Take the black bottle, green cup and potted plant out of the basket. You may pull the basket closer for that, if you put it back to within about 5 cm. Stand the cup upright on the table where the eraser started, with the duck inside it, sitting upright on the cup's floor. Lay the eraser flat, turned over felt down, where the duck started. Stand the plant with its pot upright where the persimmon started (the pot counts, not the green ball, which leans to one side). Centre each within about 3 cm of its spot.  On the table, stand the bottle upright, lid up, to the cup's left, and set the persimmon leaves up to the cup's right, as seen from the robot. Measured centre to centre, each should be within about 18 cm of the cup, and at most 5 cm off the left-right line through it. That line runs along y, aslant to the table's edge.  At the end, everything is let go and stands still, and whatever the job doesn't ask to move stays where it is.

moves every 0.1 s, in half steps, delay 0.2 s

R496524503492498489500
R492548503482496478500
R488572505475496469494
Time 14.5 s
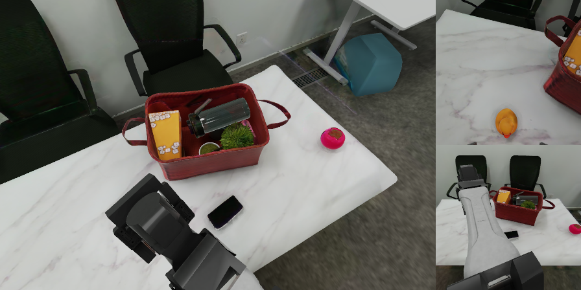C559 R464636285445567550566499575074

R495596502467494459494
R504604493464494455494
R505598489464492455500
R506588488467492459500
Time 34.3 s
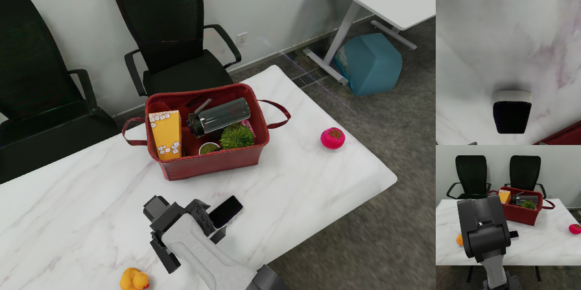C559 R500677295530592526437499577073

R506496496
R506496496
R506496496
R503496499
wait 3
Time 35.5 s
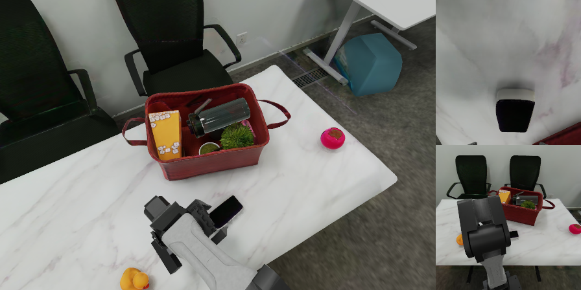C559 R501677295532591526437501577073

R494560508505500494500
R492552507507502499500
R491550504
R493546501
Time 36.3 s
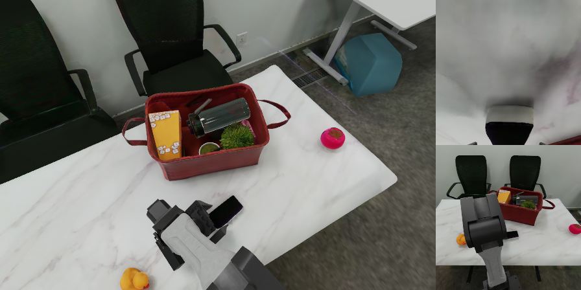C559 R502686298537588530436501577073

R498546495
R498540495
R498534495
R498530495
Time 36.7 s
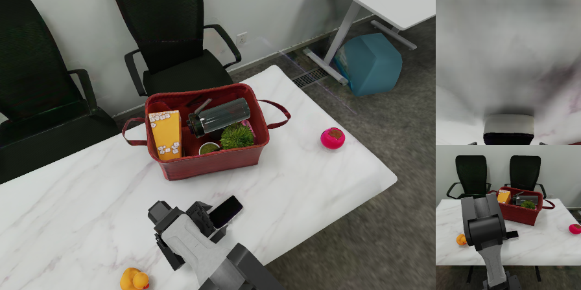C559 R502688298537588530436501577073

R499528493
R500528491
R500528491
R500528491
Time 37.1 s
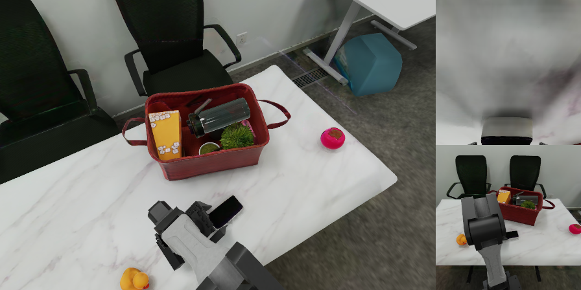C559 R501689298536588530436500577073

R502528492
R500528491
R500528491
R500528491
R502528492
R502528492
R500522491
R498516495
R498516495
R498516495
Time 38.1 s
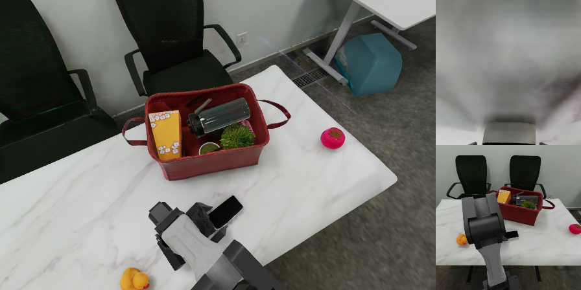C559 R502690298537588530437501577073

R498516495
R498516495
R498516495
R498514495
R497508496
R498504499
hold
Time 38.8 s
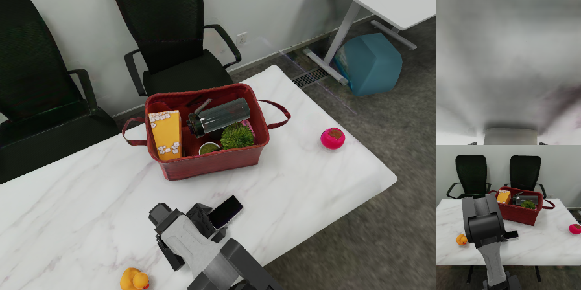C559 R502692297538588529437501578073

hold
hold
hold
R501500498499498497495
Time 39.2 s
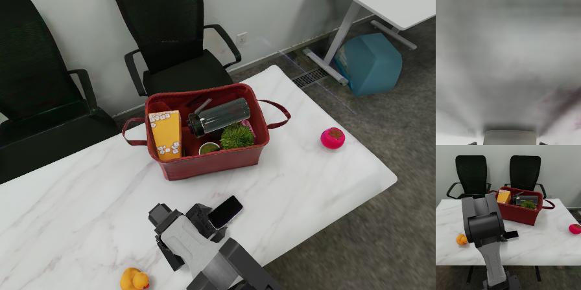C559 R501692297537588530437501578073

R501500498499498497495
R501500498498500499495
R501500498498500499495
R501498498498500499495
R501498498500500500495
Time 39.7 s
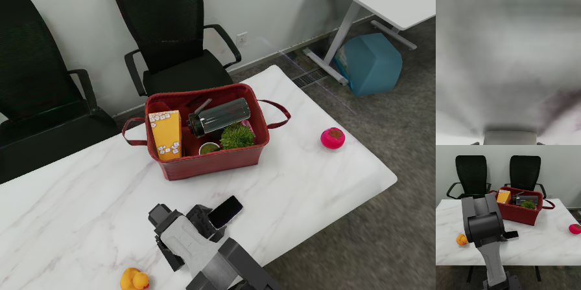C559 R501693297538588530437501578065

R501498498500500500495
R501498498500500500495
R501498498500500500495
R500498500500500500495
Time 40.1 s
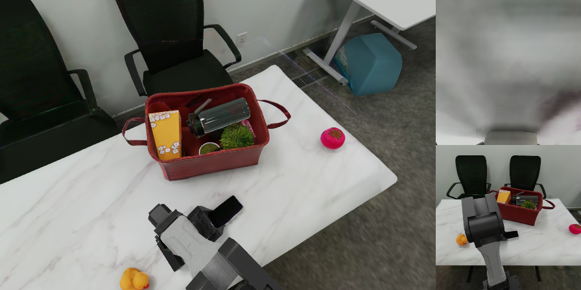C559 R502693297538588530437501578056

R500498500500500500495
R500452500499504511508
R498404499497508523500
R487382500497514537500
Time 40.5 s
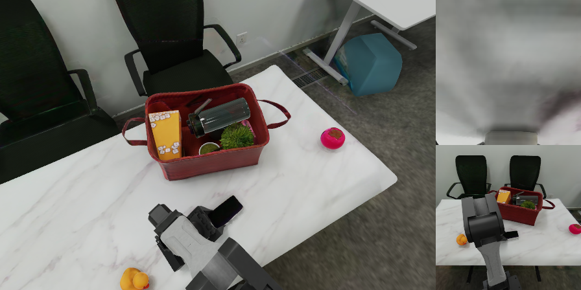C559 R502693297538588530437501578055

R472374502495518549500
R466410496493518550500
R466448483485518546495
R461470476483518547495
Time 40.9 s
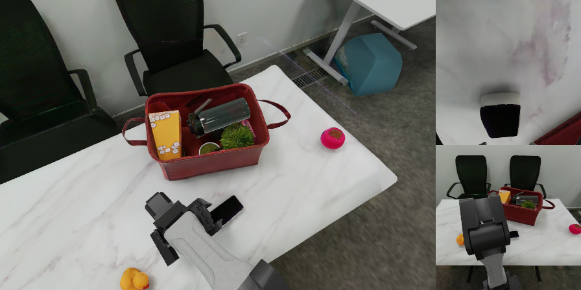C559 R498677299525592531442489581052

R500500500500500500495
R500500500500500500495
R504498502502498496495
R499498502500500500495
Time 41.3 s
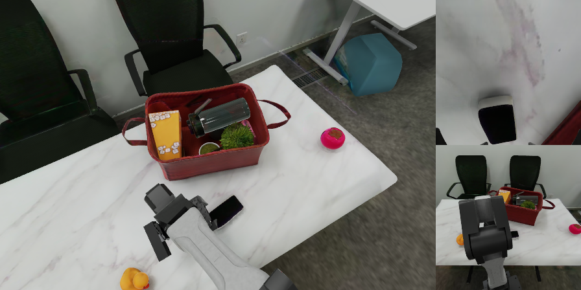C559 R495675298516595526449486585043

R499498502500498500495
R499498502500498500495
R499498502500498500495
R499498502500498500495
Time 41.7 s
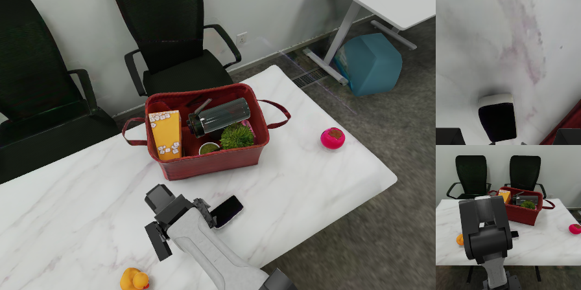C559 R496675298516595526449486585033

R499498502500500500495
R499498502500500500495
R499498502500498500495
R499498502500498500495
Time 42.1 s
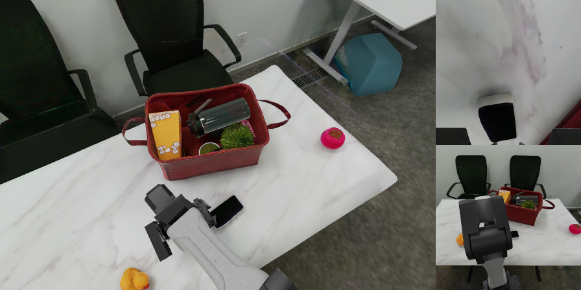C559 R496675298516595526449486585021

R499498502500500500495
R499498502500500500495
R499498502500498500495
R499498502500498500495
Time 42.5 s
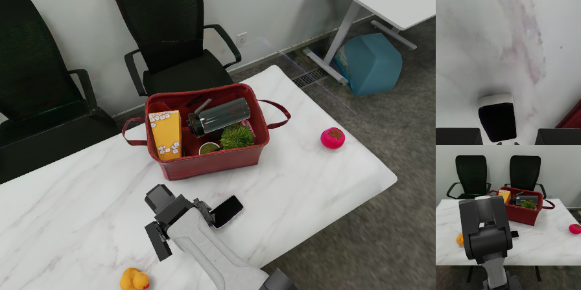C559 R496675298516595526449486585013

R499498502500500500496
R499498502500500500495
hold
hold
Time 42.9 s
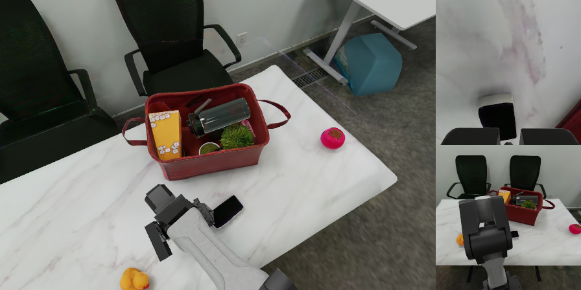C559 R496675298516595526449486585000

hold
hold
hold
hold
hold
hold
R500500500
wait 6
R503502499498498495540
R506504496496498489540
R509504496495496484540
R512502495495496479540
R512498495495496479526
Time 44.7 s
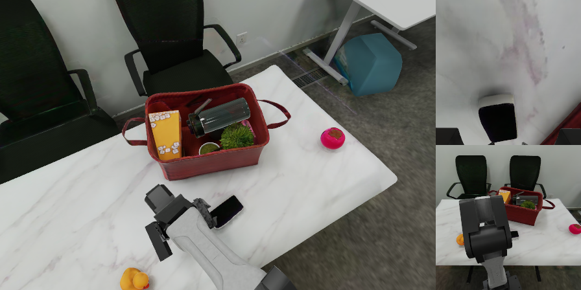C559 R496676298518595525448487585040

R511496496495496479512
R513496496493496478500
R513496496493494478500
R512494495495496484500
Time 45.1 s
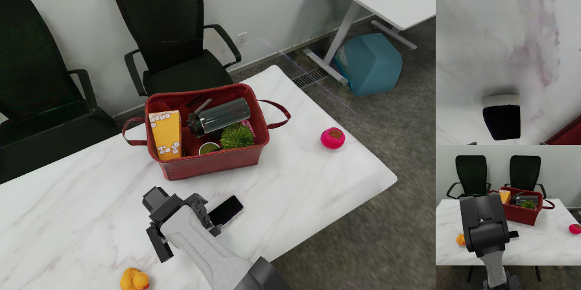C559 R497678297527594523446494584074

R509492496496496489500
R505490498499498493500
R503490499
R500492500
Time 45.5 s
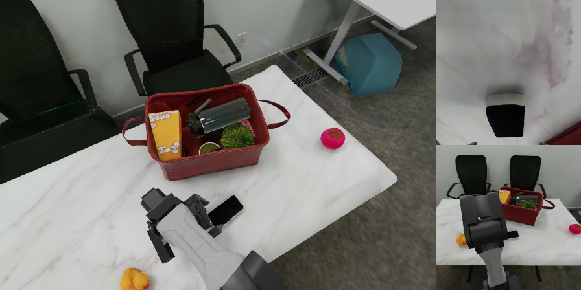C559 R499678297532592522445499583074

R500492500
R500492500
R501494498
R501494498
R501494498
R501494498
R501494498
R500494500
R500496500
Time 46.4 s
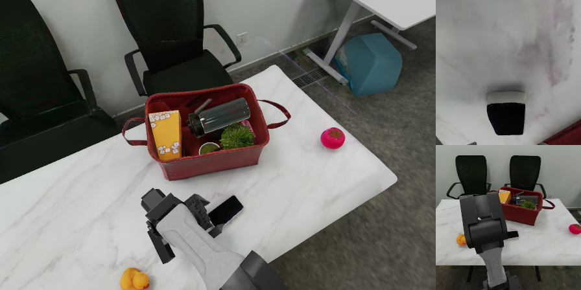C559 R499678297533592523444499583074

hold
hold
hold
R502526501503494495500
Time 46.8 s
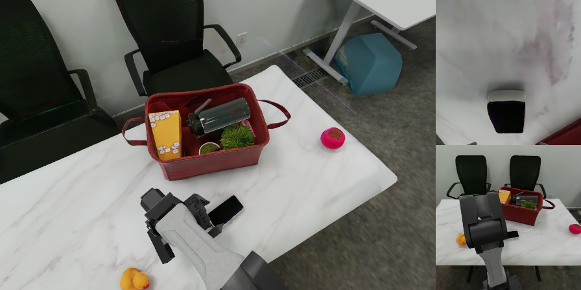C559 R499677297533592523444500583074

R506544501505492489500
R509560500507490486500
R508552502507492490500
R503544508509494496500
R499536511509496500500
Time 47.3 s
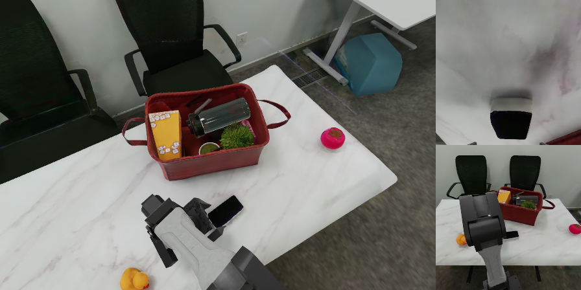C559 R501682296539589524442504581074

R500536509506496501500
R500530504
R501528503
R501526503
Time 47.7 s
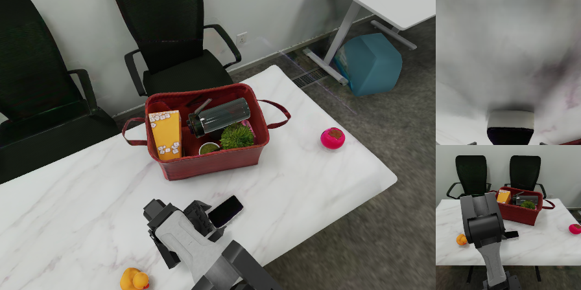C559 R501687297540588527441503580074

R504530502
R504532500
R504532500
R504524500
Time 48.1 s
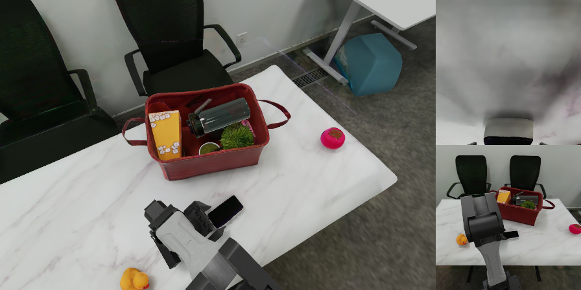C559 R501689297540588527440502580074

R504518500
R504514500
R504514500
R505512498
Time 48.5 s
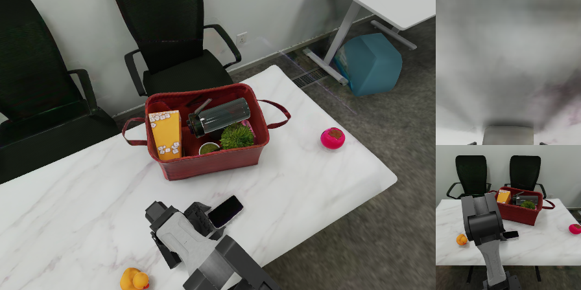C559 R501691298540588528440502580074

R505512498
R505512498
R506512496
R508512497
R508512497
R505512498
R505512498
R505512498
R507512499
R505512498
R505510498
R505510498
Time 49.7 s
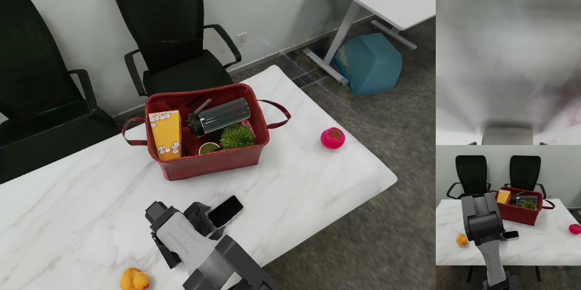C559 R500691298539588528440502580074

R505508498
R505508498
R505508498
R505508498
R505508498
R505506498
R503504499
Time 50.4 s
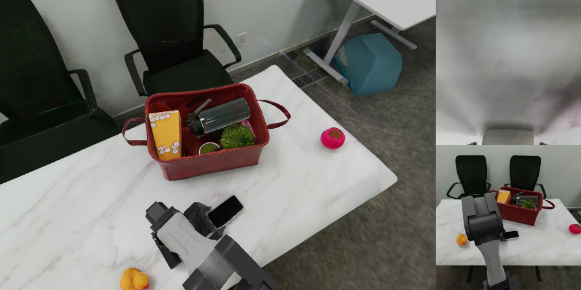C559 R501692298539588528440502580074

hold
hold
hold
R502500501500500500495
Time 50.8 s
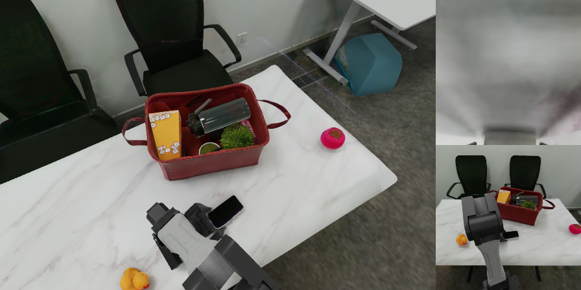C559 R501692297539588528439502579074

R502500501500500500495
R500500500500500500494
R500500500502500501494
R500500500500500500495
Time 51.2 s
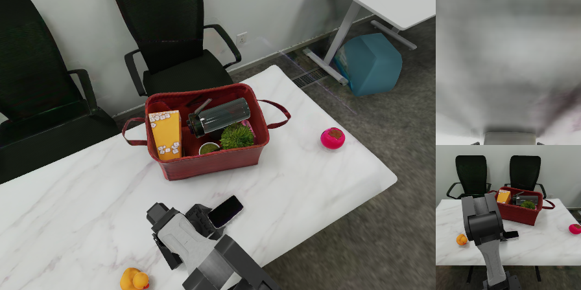C559 R501693297539588528439502579068

R502500501500502500494
R500498500500502500494
R500498500500500500494
R500498500500500500494
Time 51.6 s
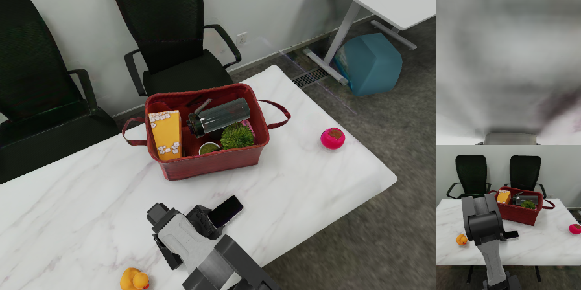C559 R501693297539588528439502579057

R500498500502500501495
R500498500500500500495
R500476500501502503507
R499454502499502506500
